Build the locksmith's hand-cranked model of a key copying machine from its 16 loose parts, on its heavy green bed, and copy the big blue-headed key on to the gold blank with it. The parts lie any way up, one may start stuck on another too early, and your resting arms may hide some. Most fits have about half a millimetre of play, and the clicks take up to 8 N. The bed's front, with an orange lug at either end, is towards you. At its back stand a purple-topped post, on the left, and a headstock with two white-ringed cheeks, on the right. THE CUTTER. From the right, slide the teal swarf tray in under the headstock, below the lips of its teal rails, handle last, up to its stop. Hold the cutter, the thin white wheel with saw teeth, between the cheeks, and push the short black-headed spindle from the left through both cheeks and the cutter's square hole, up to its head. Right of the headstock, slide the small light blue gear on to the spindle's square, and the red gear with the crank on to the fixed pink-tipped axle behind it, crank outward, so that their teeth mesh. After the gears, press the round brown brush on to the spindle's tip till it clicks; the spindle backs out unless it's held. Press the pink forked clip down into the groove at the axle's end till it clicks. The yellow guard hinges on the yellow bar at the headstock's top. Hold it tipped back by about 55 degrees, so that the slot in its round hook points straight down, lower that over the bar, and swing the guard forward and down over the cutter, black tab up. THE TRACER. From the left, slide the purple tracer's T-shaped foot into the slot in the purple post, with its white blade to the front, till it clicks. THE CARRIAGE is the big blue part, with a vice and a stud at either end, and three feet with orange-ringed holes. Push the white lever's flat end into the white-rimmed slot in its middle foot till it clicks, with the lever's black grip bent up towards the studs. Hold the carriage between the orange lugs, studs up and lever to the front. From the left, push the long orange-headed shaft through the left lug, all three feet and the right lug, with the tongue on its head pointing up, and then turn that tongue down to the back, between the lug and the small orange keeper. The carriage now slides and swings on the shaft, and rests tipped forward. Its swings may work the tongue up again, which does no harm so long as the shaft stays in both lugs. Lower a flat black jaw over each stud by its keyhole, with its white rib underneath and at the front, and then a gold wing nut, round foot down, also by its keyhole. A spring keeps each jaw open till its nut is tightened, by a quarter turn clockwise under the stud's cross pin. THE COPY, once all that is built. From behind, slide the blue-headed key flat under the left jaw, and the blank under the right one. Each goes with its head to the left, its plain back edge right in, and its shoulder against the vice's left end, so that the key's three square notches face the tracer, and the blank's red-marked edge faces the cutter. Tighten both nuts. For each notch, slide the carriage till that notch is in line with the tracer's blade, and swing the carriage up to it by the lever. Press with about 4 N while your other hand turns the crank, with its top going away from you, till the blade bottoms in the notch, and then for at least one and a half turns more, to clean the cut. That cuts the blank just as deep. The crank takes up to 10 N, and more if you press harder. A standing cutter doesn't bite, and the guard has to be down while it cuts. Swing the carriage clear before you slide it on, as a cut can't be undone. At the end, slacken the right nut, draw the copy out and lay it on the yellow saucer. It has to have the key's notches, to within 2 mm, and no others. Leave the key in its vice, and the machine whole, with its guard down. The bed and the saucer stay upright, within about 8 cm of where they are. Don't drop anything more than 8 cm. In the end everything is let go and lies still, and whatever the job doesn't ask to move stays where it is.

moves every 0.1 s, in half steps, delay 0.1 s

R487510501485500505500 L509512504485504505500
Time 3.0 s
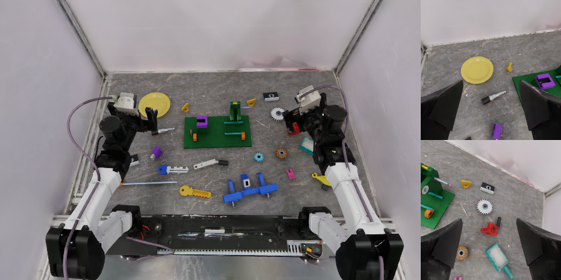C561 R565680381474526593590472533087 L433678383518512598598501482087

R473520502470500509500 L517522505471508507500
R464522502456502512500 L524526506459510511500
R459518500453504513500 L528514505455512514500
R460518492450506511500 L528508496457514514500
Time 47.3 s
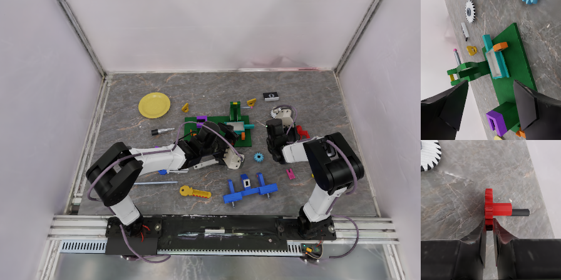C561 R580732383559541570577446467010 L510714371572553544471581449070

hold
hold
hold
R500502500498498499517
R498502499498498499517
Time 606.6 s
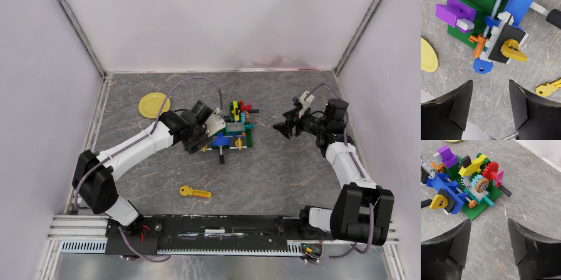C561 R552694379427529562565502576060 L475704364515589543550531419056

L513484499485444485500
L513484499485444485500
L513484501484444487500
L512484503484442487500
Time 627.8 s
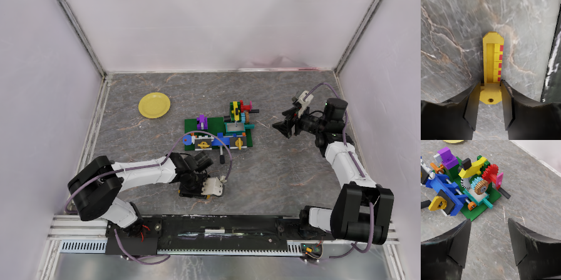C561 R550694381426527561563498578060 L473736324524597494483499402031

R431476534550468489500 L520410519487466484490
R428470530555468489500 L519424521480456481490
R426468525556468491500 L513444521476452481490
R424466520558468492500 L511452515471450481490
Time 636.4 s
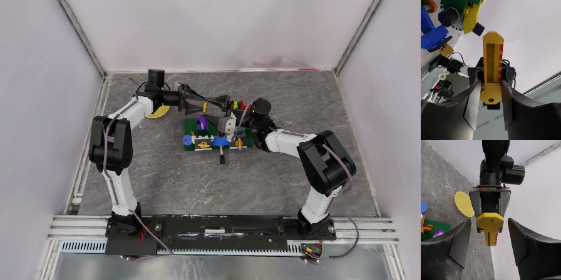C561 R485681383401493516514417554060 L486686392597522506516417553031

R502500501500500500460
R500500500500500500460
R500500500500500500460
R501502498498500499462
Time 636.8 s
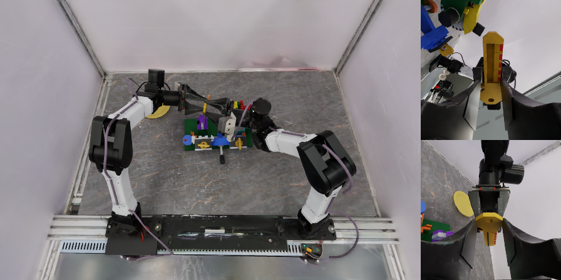C561 R485681384402493516515417553040 L486686392597522506516417553031

R501502498498500499462
R501502498498500499462
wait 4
L500500500500500500517
L500500500500500500517
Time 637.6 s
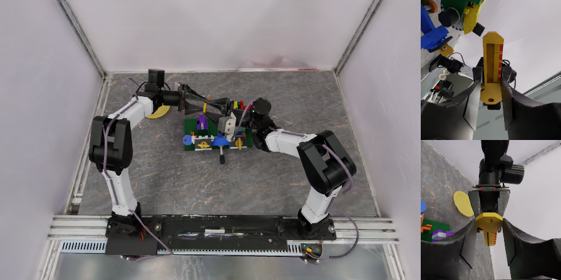C561 R485681384402493516515417553040 L486686392597522506516417553031

L500500500500500500516
R501496498
R500490500
R500488500506500502490
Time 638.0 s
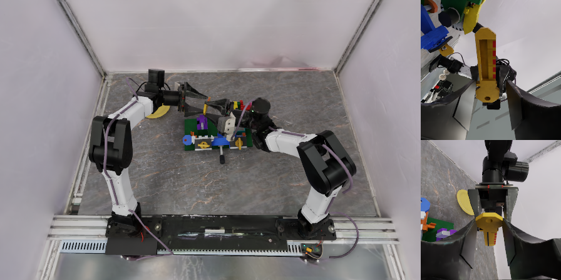C561 R485683384401495516513418556040 L486686392597522506516417553047

R500488500506500502490
R500488500506500502490
R500488500506500502490
R500488500506500502490
R500490500
R500492500
R500494500
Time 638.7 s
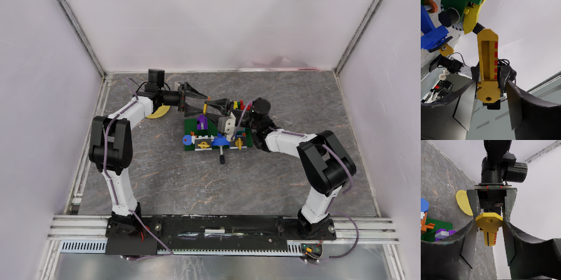C561 R485682384402494516514417555040 L486686392597522506516417553047

R500496500
hold
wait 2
R497486507494502498490 L477498497
R493472517489504495490 L455496494497502501500
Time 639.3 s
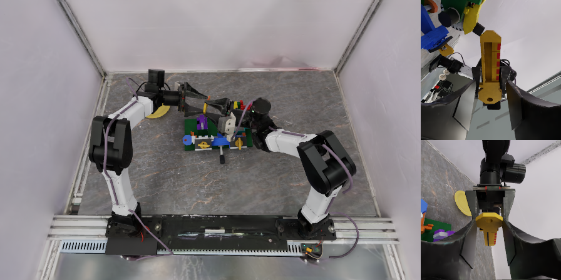C561 R485681384402494516514417554040 L486686392597522506516417553047

R478478536477514488490 L429490489506500502500
R467486553466522483490 L410480488517502501500
R465500561461530479490 L418478483536502502500
R468526560454532474490 L438478478549504503500
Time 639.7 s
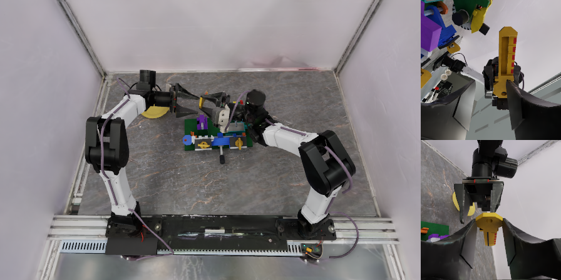C561 R481676388402498521514420558040 L477687393596525509517417553047

R473558549449534467490 L460480472556506506500
R475584544444534463490 L469488470560508508500
R481596533442534458490 L470504472556506511500
R487592525444534457490 L465516481555502513500
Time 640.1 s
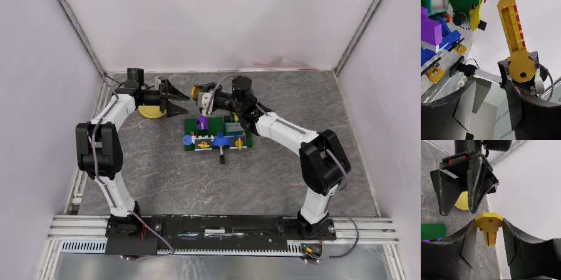C561 R476674396407511534516427567040 L470683390596525514520407531047

R499584513449534457490 L465522485555500515500
R507578503452534454490 L465520490558500516500
R517576492455534453490 L466518494561500519500
R521572485458534450490 L465518496561500519500
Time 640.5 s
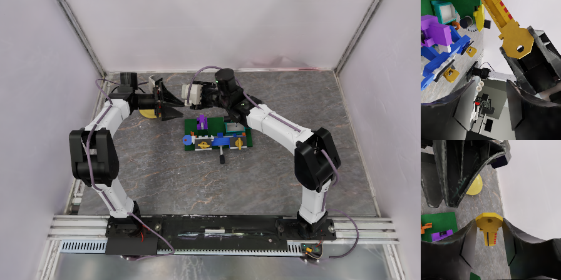C561 R473679399416533544515436576040 L466684386594527520525404510047

R532570475461534449490 L464520498560498521500
R541566470463532445490 L464522498560498523500
R551560461465532444490 L463522500562498524500
R559554458469530441490 L462522501561500526500
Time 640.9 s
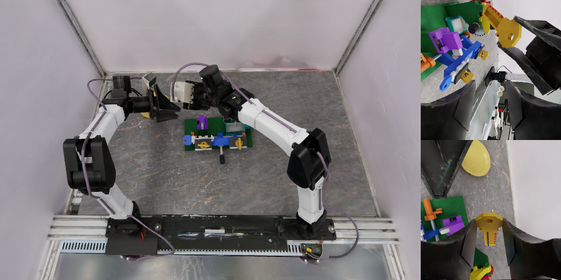C561 R475681397431553549514443581040 L461685384592528527533407486047

R569546449471530440490 L462522503561500526500
R574540442475528437490 L462524503560500528500
R582532439477526436490 L460524503558498527500
R590524436480526435490 L460524503557498529500
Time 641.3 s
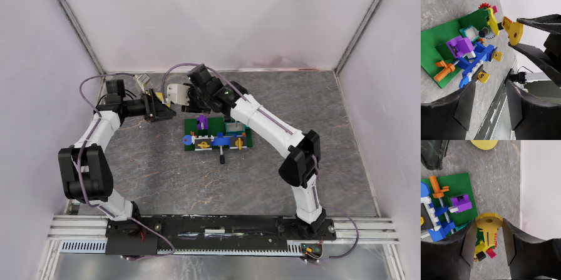C561 R480681391451570552510446583040 L457686382589529534542417463047

R595518436484524435490 L459522504557498529500
R598510437489522434490 L460520507558498531500
R585538447491520440490 L460522507556500532500
R574564458491516444490 L457522508556498532500
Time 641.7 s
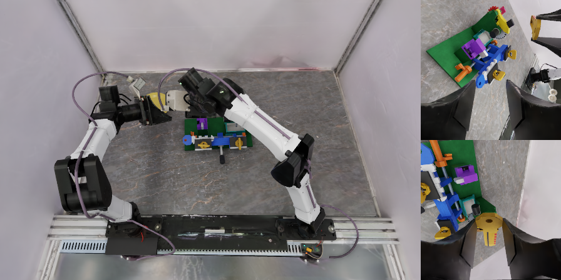C561 R489678383473580553504446584040 L452687380586530542550433445047

R558598470491514455490 L461520510549498532500
R544612478492510468490 L464520509544498530500
R531604487496508483490 L467516510540500528500
R515552495503506497490 L474516511530500521500
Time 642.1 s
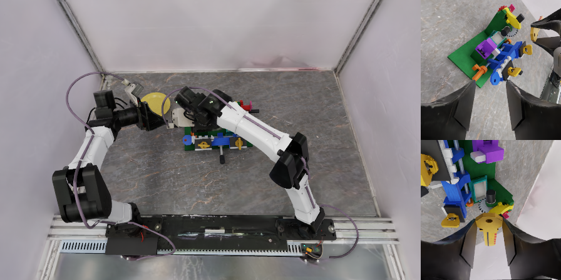C561 R496695378495588548494452588040 L448689380582530549558453433047

R511528500508506506490 L473518508530498521500
R512520503509506508490 L473520508528498521500
R521534496507506505490 L472518505530498521500
R521530496504506502490 L475512509525498517500
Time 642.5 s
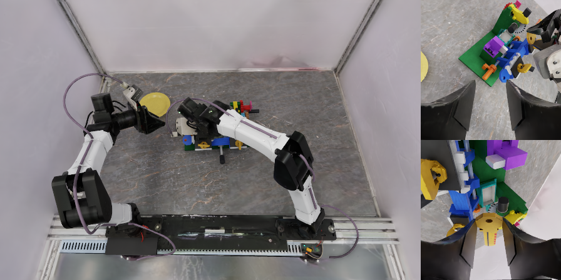C561 R498704378496588548494452588040 L445690379579531553561467428047

R512526503504506502490 L475514509526498520500
R508518506506506502490 L473514506526498520500
R509518508504506502490 L473516506526496522500
R515520506 L473514506523496518500
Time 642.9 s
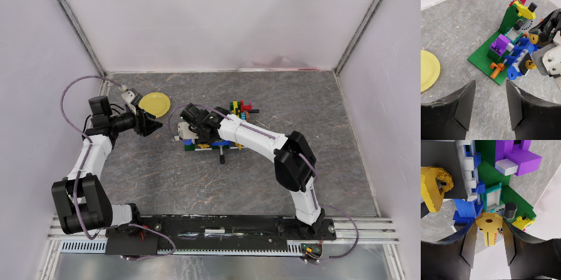C561 R498710377495587549495451587040 L443690379577530556562479425047

R516512504 L479512508517498516500
R517514505 L481514509516498513500
R520516504500506496490 L481516509513498514500
R522520505500506496490 L480516507515496515500
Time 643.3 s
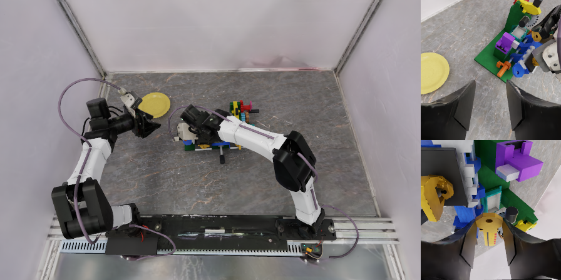C561 R497712378494587550496450587040 L441690378576530558563489424047

R524524506498506495490 L479514504515496515500
R524524506498506495490 L479514504514496513500
R524518506498506495490 L482512506511496511500
R523516503499504493490 L485514509508498508500
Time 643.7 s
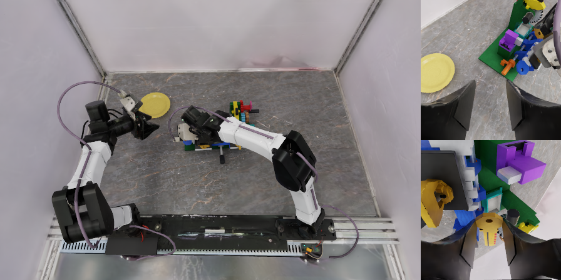C561 R497713379493586550496450586040 L440691378574530561564496423047

R522514500497504492490 L490514509504498506500
R522514499497504492490 L490514509
R522512499497504492490 L491514507
R522512499497504492490 L491514507
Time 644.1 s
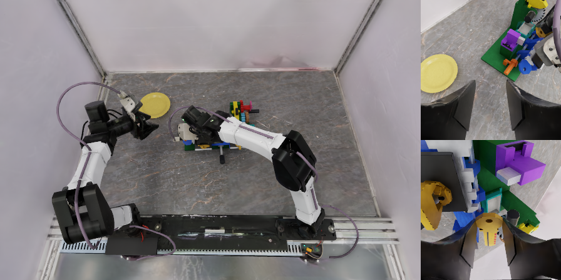C561 R497714379493586550497449586040 L439691378573529561564499423047

R522512499497504492490 L493514506
R520510500496504494490 L497510503
R514508497498502495490 L499508502
R509506495
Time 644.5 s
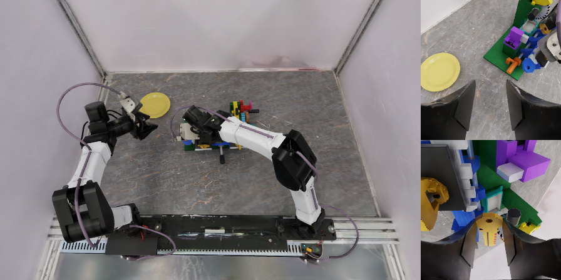C561 R499714380495586550497449586040 L439692379572530562565501424047

R505506493
R502502496
hold
hold
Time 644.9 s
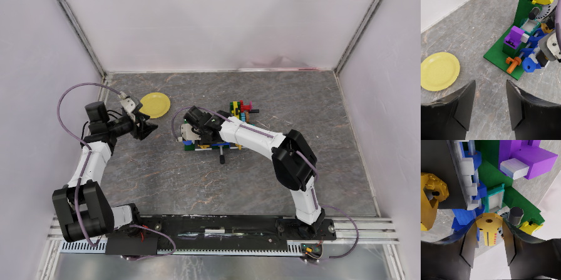C561 R500715379497587550497450587040 L438692379572530562565501424047

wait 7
R494502493
R490504487498498499490
R492504488
R495506487
R494508484
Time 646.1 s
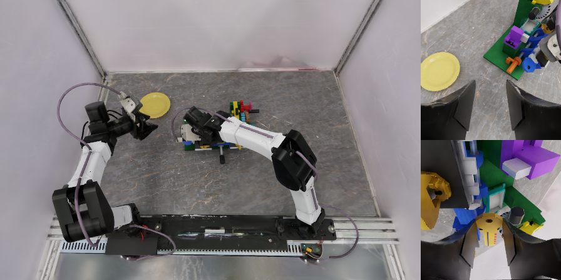C561 R500715379497587549496451587040 L438692379572530562565501424047

R495508487
R498508490
R499508491
R500508489
